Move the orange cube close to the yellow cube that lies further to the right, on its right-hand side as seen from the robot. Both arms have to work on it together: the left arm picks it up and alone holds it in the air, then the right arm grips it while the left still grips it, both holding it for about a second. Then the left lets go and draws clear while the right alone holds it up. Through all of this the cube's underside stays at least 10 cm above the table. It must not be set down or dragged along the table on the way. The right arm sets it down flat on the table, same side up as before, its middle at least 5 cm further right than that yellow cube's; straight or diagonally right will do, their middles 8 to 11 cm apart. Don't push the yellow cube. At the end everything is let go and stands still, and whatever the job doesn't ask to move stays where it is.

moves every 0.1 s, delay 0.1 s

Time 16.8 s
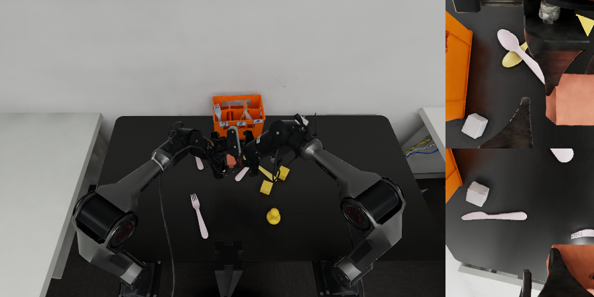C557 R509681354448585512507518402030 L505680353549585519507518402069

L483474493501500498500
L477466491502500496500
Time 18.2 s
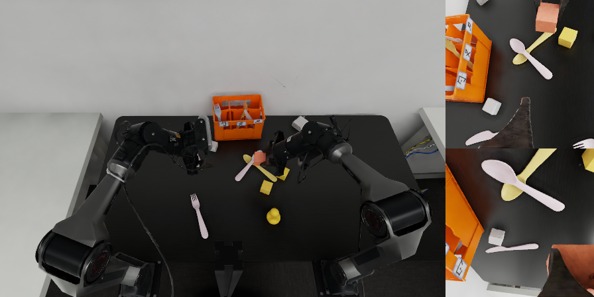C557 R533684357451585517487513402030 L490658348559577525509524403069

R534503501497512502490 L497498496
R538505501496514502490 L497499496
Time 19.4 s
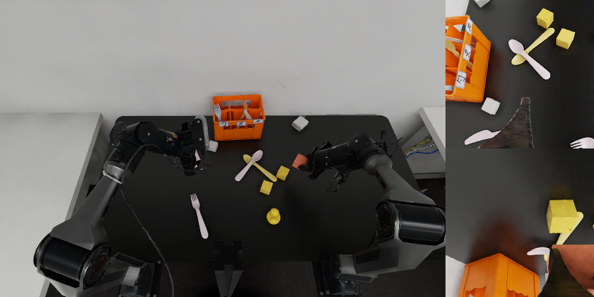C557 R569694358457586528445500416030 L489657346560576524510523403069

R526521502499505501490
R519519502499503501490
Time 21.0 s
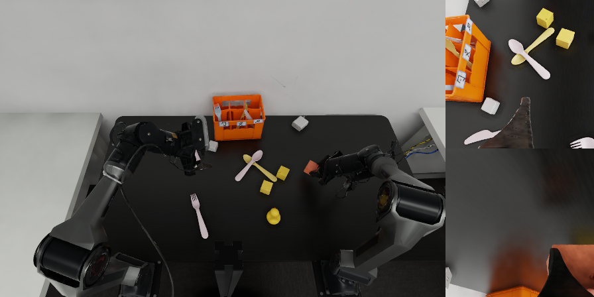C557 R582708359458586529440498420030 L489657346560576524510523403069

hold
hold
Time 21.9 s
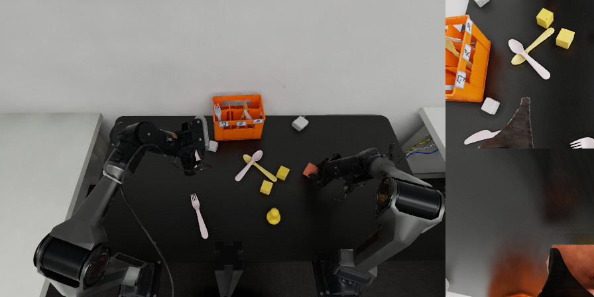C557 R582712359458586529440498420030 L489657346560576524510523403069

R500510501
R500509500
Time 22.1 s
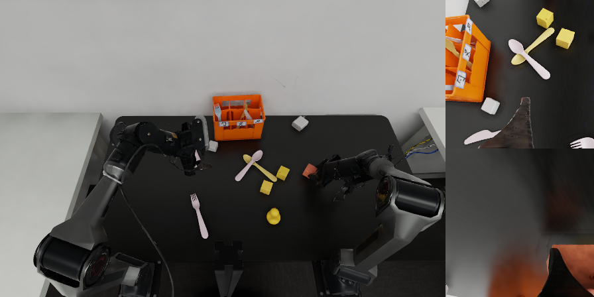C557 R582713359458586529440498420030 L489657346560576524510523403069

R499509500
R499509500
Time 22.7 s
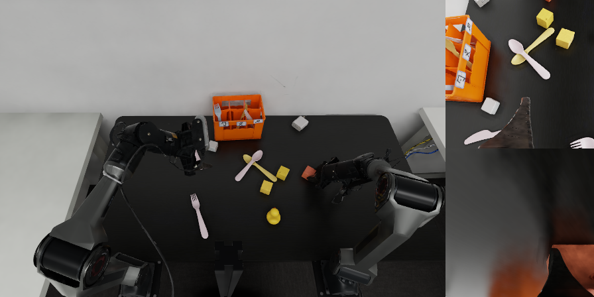C557 R582717359458586529440498420030 L489657346560576524510523403069

hold
R499500500501500500526
R499500500501500500526
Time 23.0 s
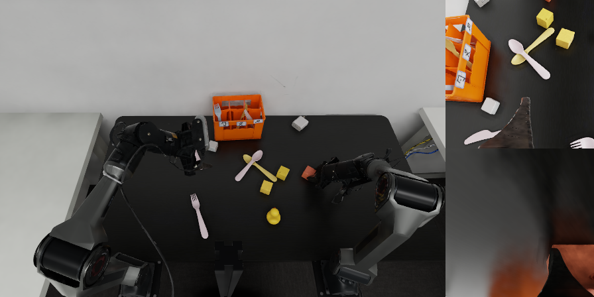C557 R582717359458586530440498420032 L489657346560576524510523403069

R499500500500499500521
hold
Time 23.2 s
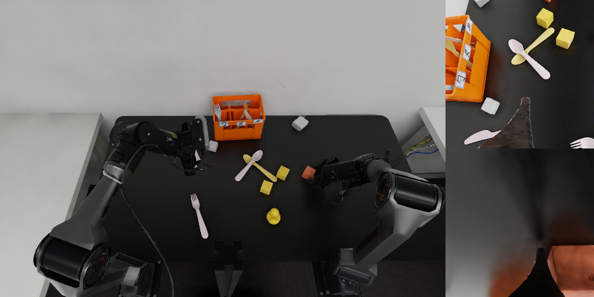C557 R582717358458586530440498420053 L489657346560576524510523403069

hold
hold
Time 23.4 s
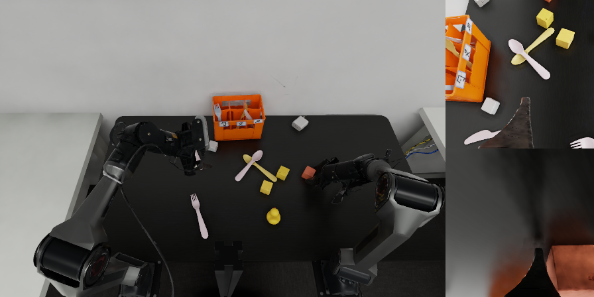C557 R582717358458586530440498420055 L489657346560576524510523403069

hold
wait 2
R504491497
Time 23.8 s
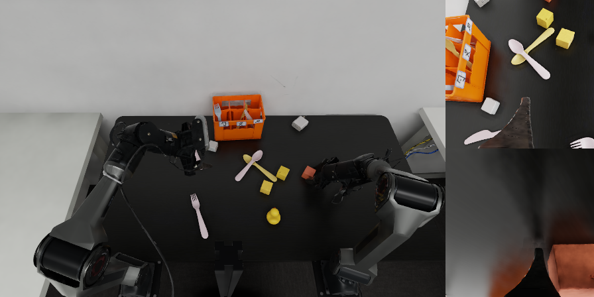C557 R582717359458586530440499420055 L489657346560576524510523403069

R508483494
R516465487
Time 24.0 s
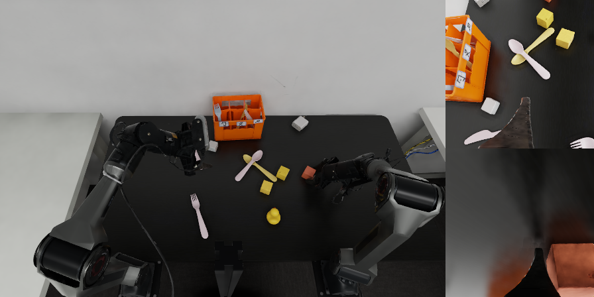C557 R582717358457586529441498420055 L489657346560576524510523403069

R524449483
R523450482
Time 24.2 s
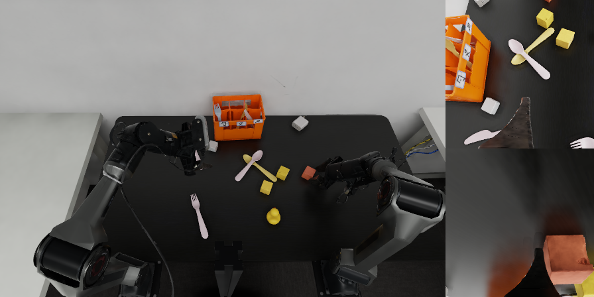C557 R585711356457585529441497419055 L489657346560576524510523403069

R519457483
R511474489
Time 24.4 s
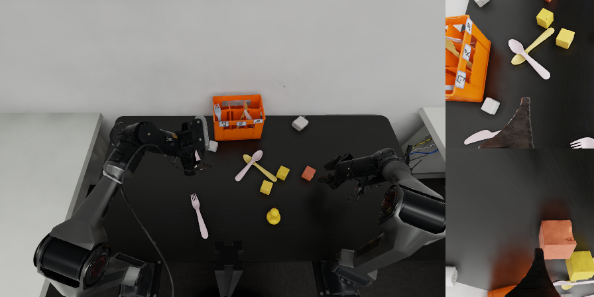C557 R589703354457586529441498419055 L489657346560576524510523403069

R505486495
R502494498
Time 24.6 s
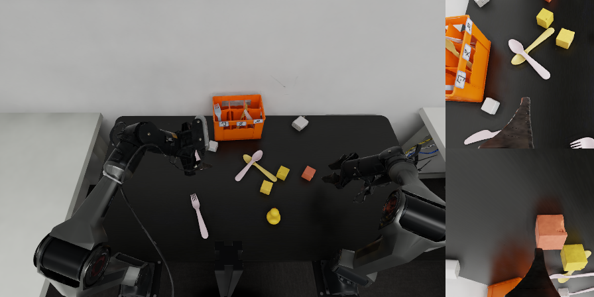C557 R590699352457586528441497419055 L489657346560576524510523403069

R502496499
R502496500
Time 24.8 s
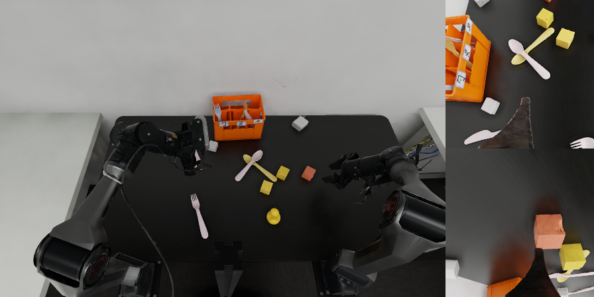C557 R590699352457586528441497419055 L489657346560576524510523403069

R502496500
R501497500
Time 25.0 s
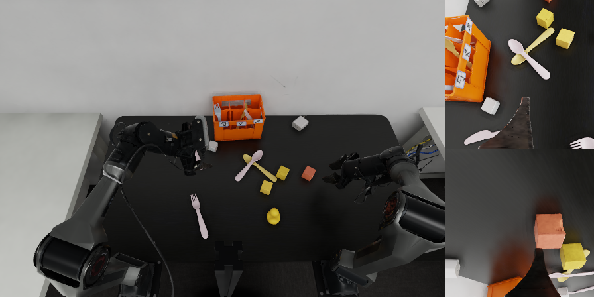C557 R591699352457586529441497419055 L489657346560576524510523403069

R501498500
hold
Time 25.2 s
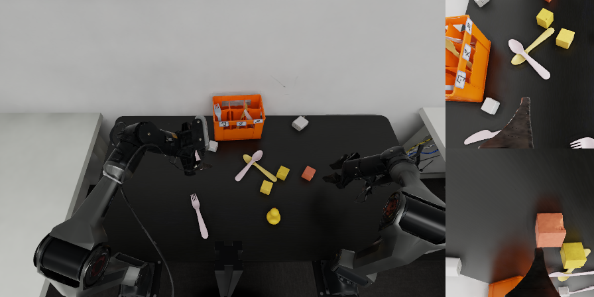C557 R591698352457586529441498419055 L489657346560576524510523403069

hold
hold
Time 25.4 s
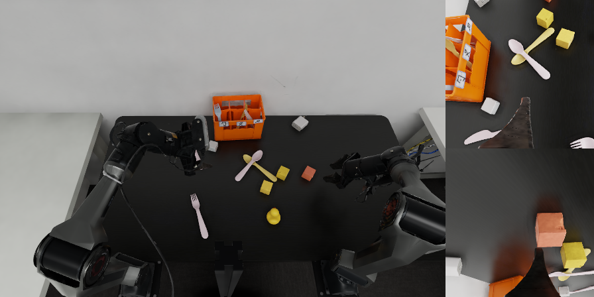C557 R591698352457586529441498420055 L489657346560576524510523403069

hold
hold
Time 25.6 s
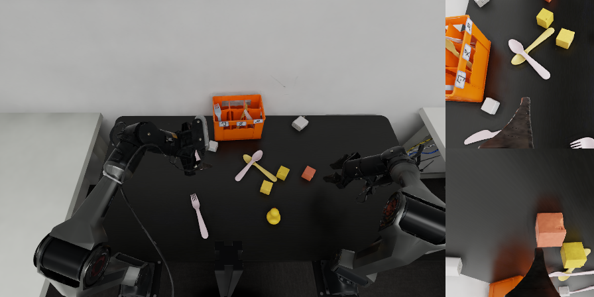C557 R591698352457586529441498420055 L489657346560576524510523403069

hold
hold
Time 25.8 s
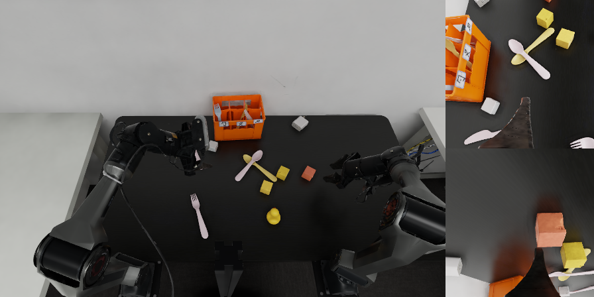C557 R591698352457586529441498420055 L489657346560576524510523403069

hold
hold
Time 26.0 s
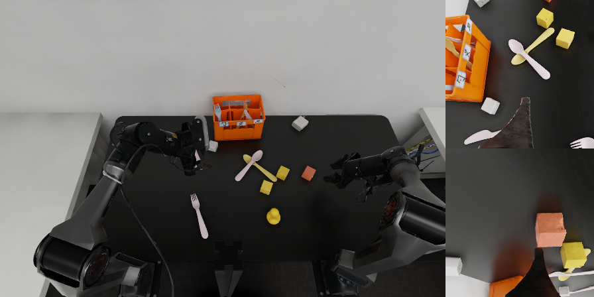C557 R591698352457586529441498420055 L489657346560576524510523403069

hold
hold
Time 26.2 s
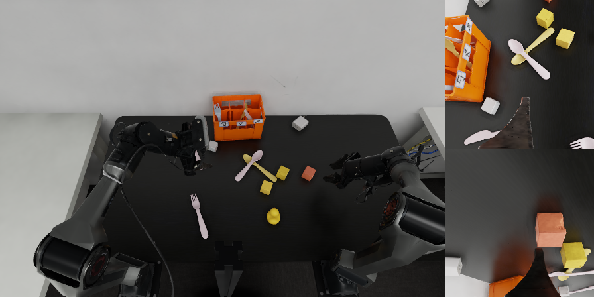C557 R591698352457586529441498420055 L489657346560576524510523403069

hold
hold
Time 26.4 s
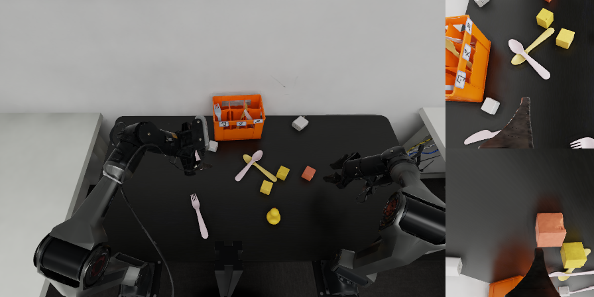C557 R591698352457586529441498420055 L489657346560576524510523403069

done
